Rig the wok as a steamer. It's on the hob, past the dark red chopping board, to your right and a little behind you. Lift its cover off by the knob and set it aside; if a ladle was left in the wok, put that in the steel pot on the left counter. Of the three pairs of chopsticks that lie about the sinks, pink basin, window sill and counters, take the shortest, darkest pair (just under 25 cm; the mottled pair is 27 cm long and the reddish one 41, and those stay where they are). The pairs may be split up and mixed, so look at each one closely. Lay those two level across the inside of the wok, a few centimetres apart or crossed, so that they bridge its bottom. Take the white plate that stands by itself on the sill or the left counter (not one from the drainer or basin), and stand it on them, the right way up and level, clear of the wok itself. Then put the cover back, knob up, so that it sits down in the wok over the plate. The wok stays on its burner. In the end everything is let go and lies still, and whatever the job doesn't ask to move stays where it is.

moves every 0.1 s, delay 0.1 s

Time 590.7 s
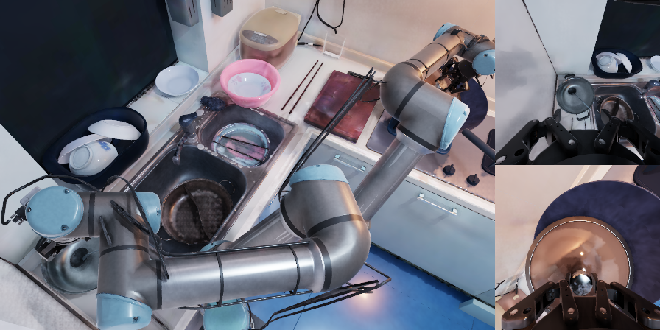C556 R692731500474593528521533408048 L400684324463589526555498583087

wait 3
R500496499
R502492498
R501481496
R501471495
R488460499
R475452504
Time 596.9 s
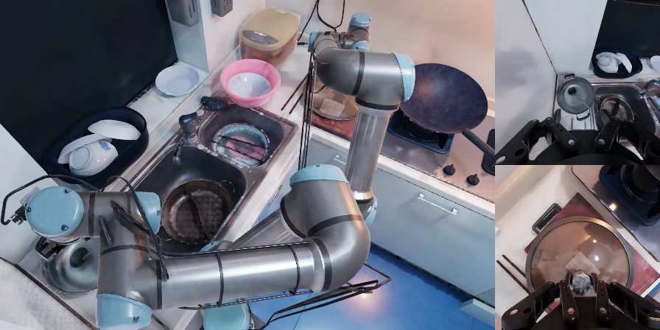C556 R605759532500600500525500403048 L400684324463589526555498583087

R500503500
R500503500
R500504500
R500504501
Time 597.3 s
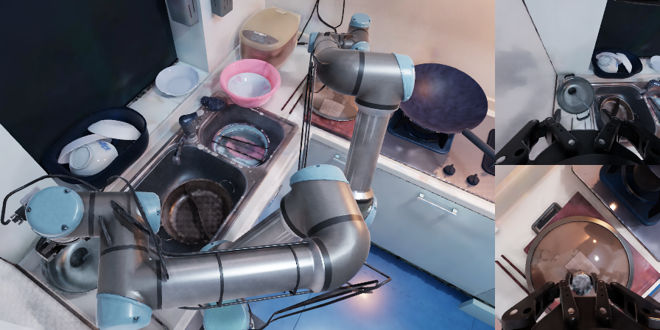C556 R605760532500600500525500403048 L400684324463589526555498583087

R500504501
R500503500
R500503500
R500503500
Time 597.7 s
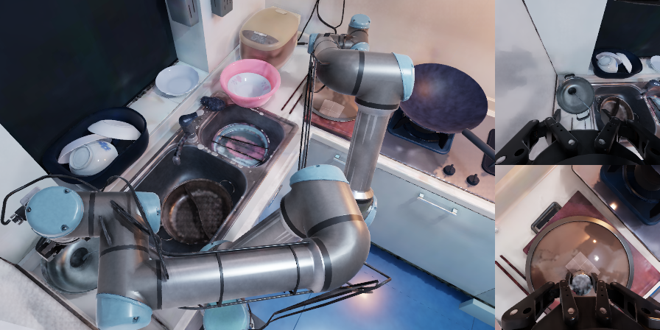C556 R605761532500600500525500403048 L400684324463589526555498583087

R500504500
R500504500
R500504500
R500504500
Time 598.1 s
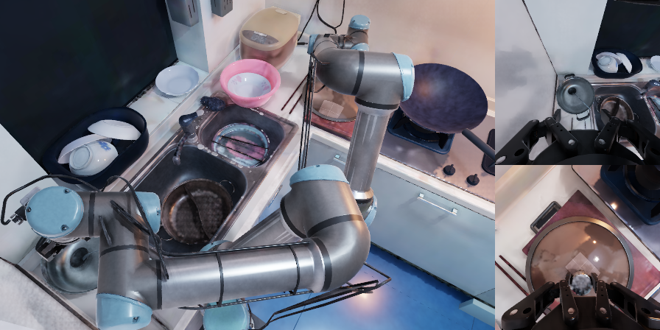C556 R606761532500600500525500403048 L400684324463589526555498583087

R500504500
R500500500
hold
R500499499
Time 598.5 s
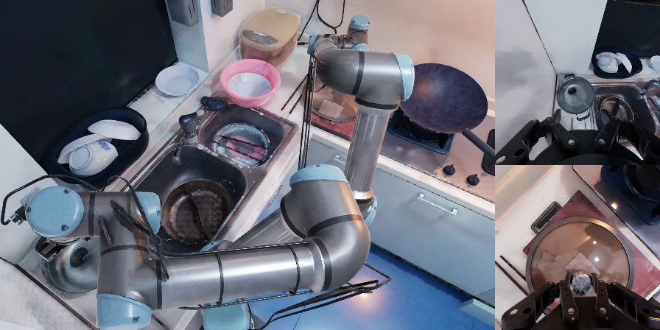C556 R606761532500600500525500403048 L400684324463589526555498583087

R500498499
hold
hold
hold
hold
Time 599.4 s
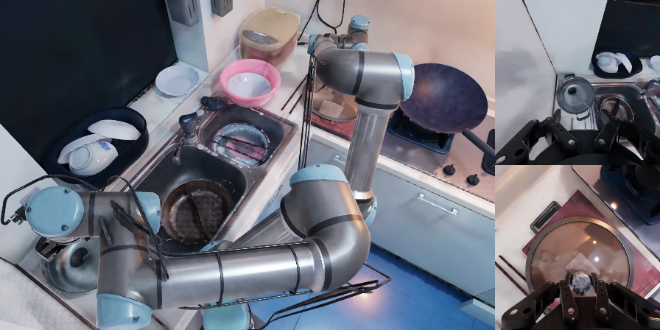C556 R605761532500600500525500403048 L400684324463589526555498583087

R500493500500500500527 L500496503500501501500
R500490500500500500512 L500493505500502502500
R498477498 L500484512499504505500
R496467497 L500476517499506508500
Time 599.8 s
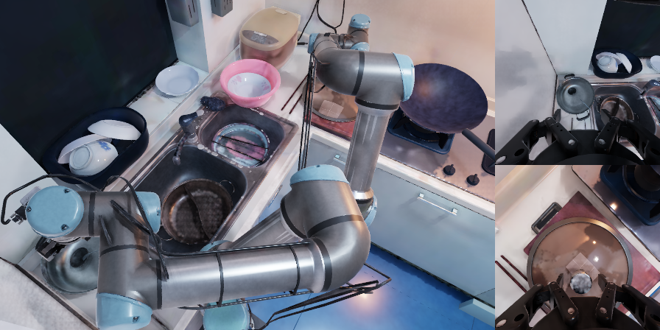C556 R605759532500600500525500403075 L400683325463589526556499583087

R482459487500504500460 L501463526498509512500
R468455478501508501460 L503454533498511515500
R453451469501511501460 L507444540498514518500
R442450461501514501490 L510437545499515520500
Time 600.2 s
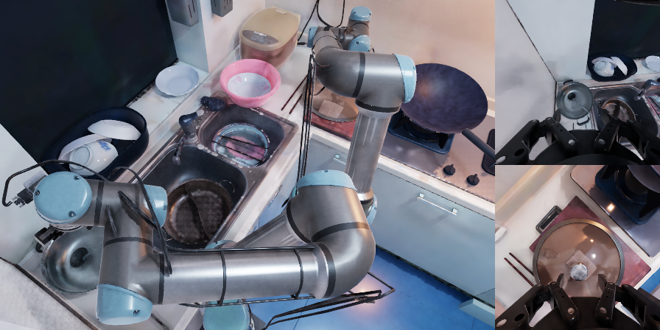C556 R601749529500600500521500402066 L401675331456585528562506578087

R435448457501515502460 L515432548499516521500
R448461466500512501473 L513446537500513516500
R447460465500513502487 L516445538500513516500
R445459464500513501489 L520443537501513516500
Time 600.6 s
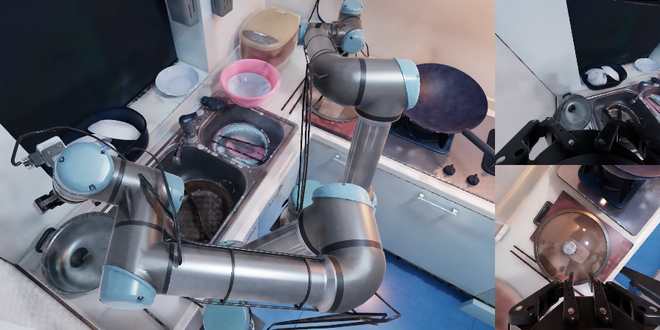C556 R587738520499600501510501400030 L403660341447578533569517570087

R439455461501515502494 L524437541501514518500
R433451458501516502500 L529432543502515519500
R448462466501512501500 L524446533502512515500
R446461465500512501500 L527445533502512516500
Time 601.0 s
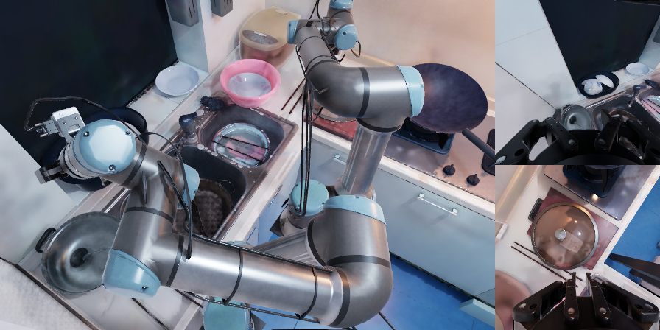C556 R572726511498600502497502400024 L409646351441570540574527562087

R449463467500512501500 L528448530503512515500
R448462467500512501500 L531447530503512515500
R460471474500509501500 L525459523502509511500
R473480482500506501500 L518471515502506508500
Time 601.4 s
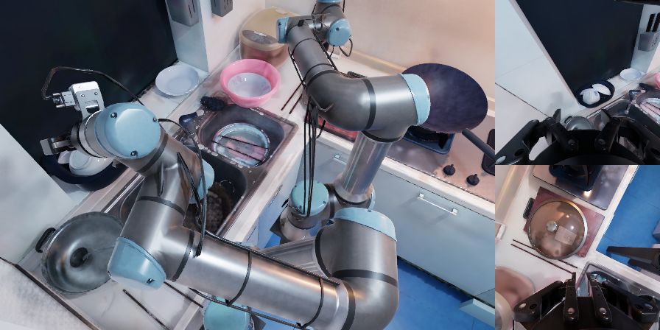C556 R560717503498600502488502401024 L415634358437562547576534556087

R485489489500504501500 L511483509501504505500
R492495494 L506491504501502502500
R496499497 L503495502
R498500498 L502497501
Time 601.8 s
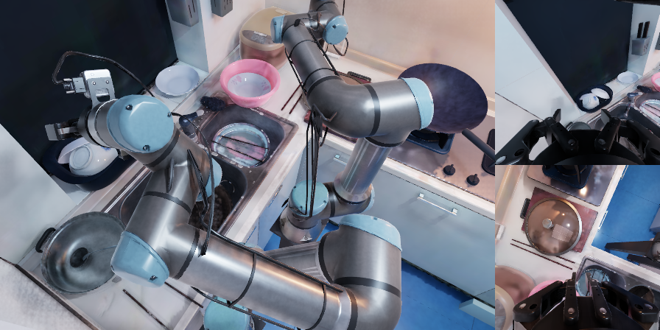C556 R557715501497600503485502401024 L417630360436559550576537554087

R499501499 L501498500
hold
hold
hold
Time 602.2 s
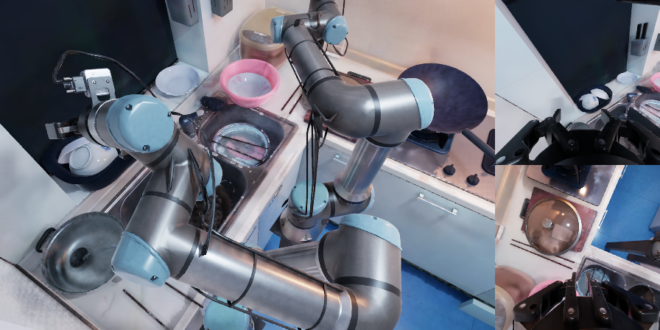C556 R557715500497600502484502401024 L418629360437559550576536554087

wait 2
R495504500
R481514501500502500500
R461530501500504500500
R439549499500506501500
R418567493500508501500
R402582484500510501500
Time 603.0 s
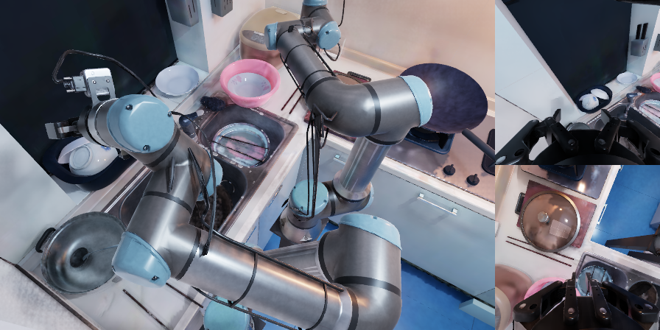C556 R546723501496600503481502402024 L418629360437559550576536554087

R420567484500509501500
R415572473500510501500
R414576463499510501500
R411581452499511501500
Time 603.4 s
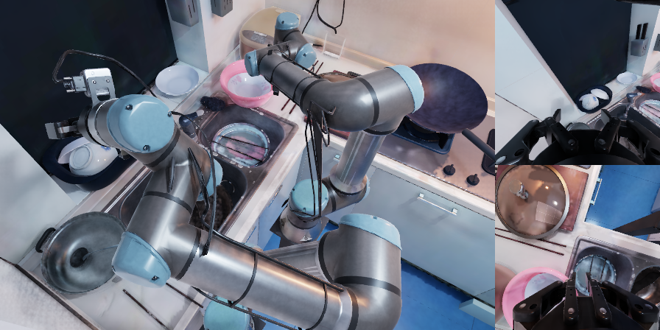C556 R525741496496600503473502404024 L418629360437559550576536554087

R431564459499509501500
R437562453499509501500
R446556452499508501500
R453551453499508501500
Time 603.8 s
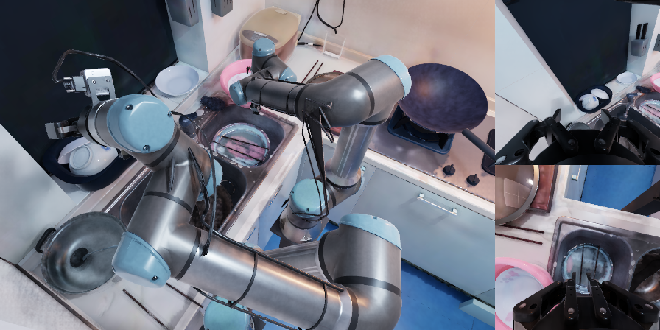C556 R507757484495600503465501406024 L418629360437559550576536554087

R463541461499506501500
R476528473500504501500
R486516484
R493509492
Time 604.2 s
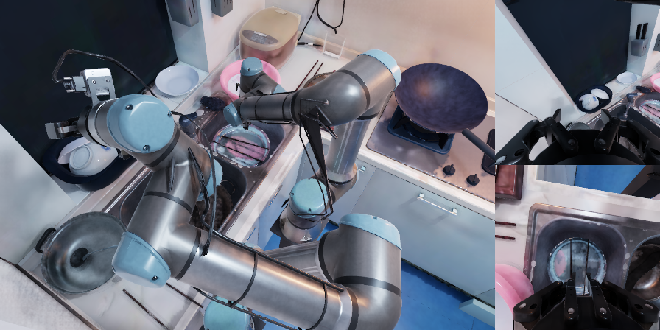C556 R499766476494600503461500408024 L418629360437559550576536554087

R497504496
R499502498
hold
hold
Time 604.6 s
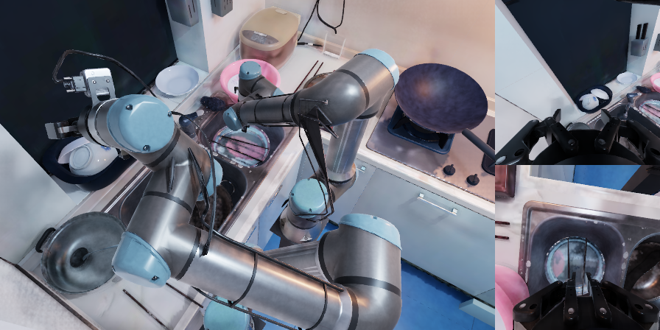C556 R498767475494600503460500408024 L418629360437559550576536554087

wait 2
R500508504
R501527513
R504555522
R509581530
R515599531
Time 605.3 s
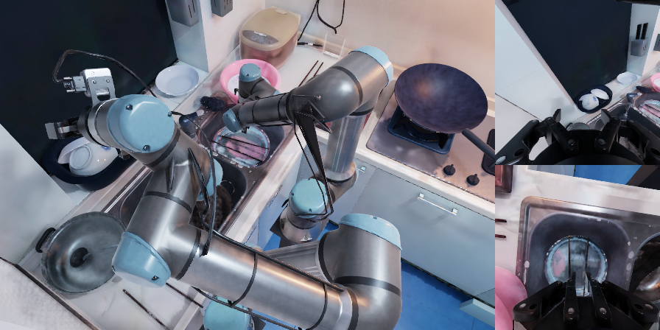C556 R498775478494600503460500408024 L418629360437559550576536554087

R519602527500499500500
R519586519
R515561512
R510537506
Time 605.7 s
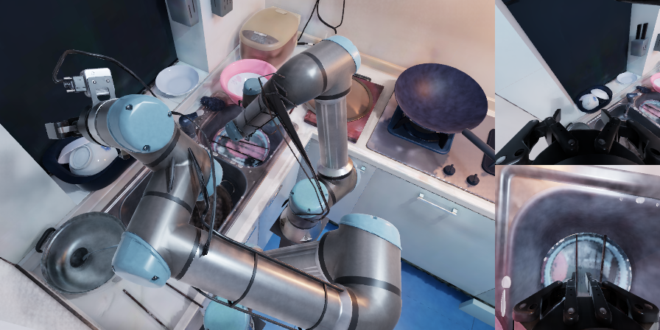C556 R502797484494600503461500408024 L418629360437559550576536554087

R506520503
R503510501
R502505500
R501503500
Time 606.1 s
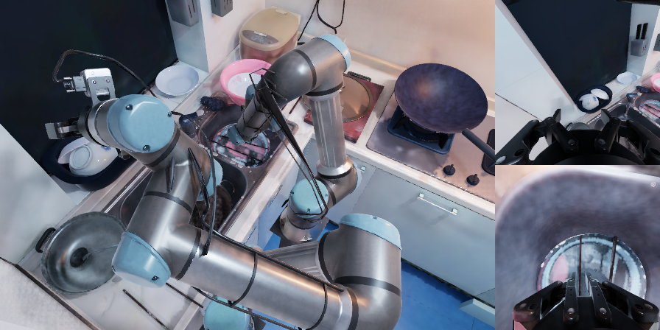C556 R503802485494600503461500408024 L418629360437559550576536554087

hold
hold
hold
hold
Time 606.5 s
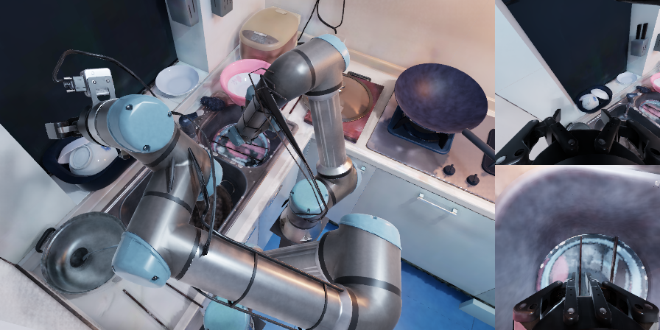C556 R503803485494600503461500408024 L418629360437559550576536554087

hold
R500505500
R501511500
R501515501
R501518501
R501520500
R500518500
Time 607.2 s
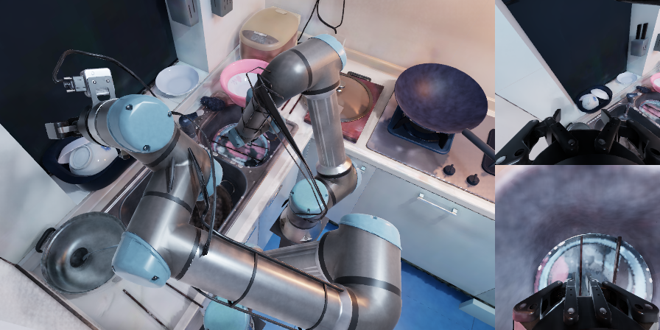C556 R504806485494600503461500408024 L418629360437559550576536554087

R500515500
R500511500
R500508500
R500505500499500500476
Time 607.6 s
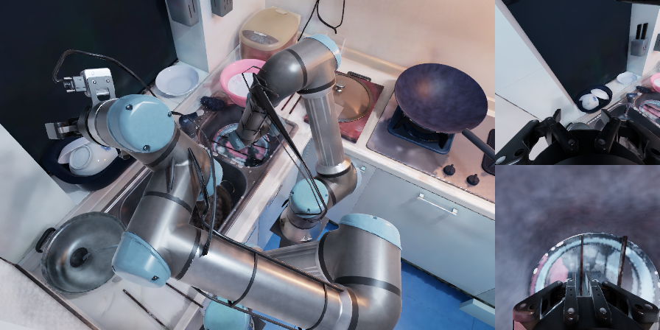C556 R504810485494600503461500408024 L418629360437559550576536554087

R500503500499500500476
R500501500499500500476
hold
R500500500500500500485
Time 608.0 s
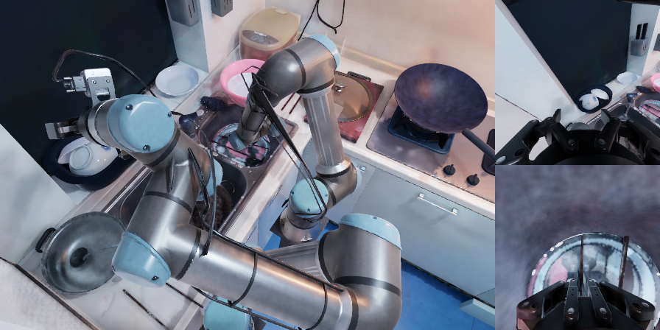C556 R504810485494600502461499408006 L418629360437559550576536554087

R499500500500500500495
R499500500500500500495
R499500500500500500495
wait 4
R500495500
R500490500
R499477498
R498465497
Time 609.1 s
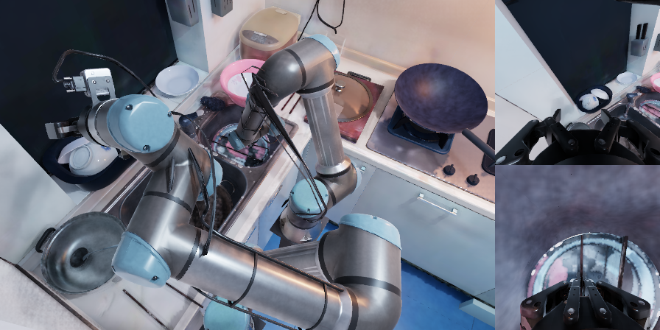C556 R504809485494600502461499408006 L418629360437559550576536554087

R498449495
R499436493
R511425491
R522418490
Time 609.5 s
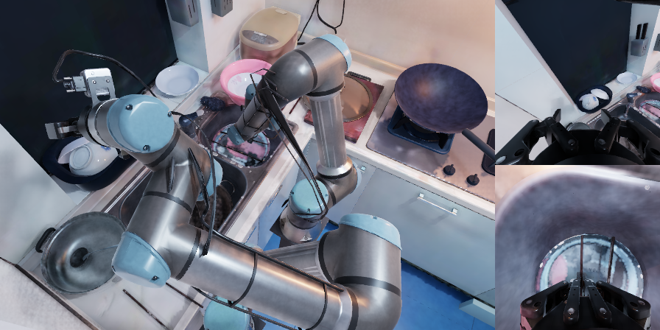C556 R503797484494600502461499408006 L418629360437559550576536554087

R539419490
R536439492
R546443492
R555448492
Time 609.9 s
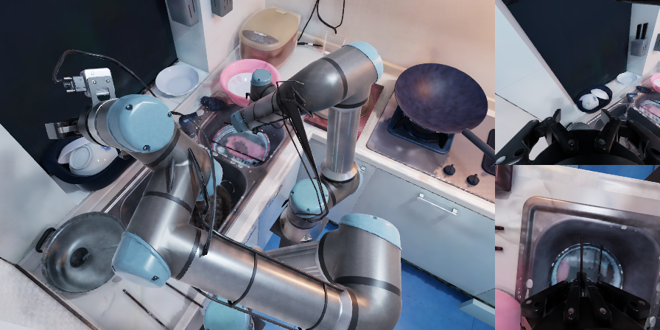C556 R511779482494600502461499408006 L418629360437559550576536554087

R566447492
R575445491
R560458493
R562457493
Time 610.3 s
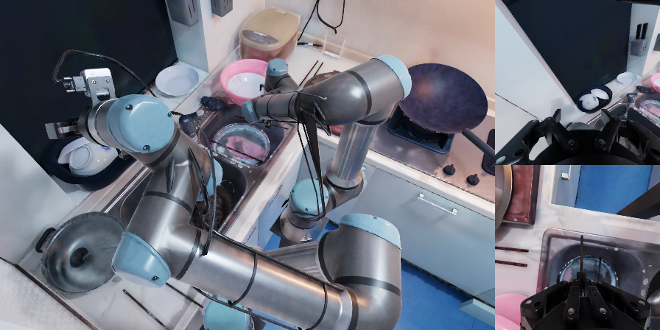C556 R526767480494600502461499408006 L418629360437559550576536554087

R565456494
R572452493
R578448493
R561459494
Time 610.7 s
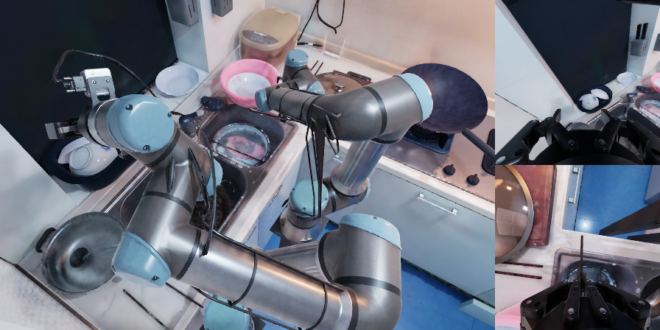C556 R542756479494600502461499408006 L418629360437559550576536554087

R563458494
R560460494
R561460494
R547469495
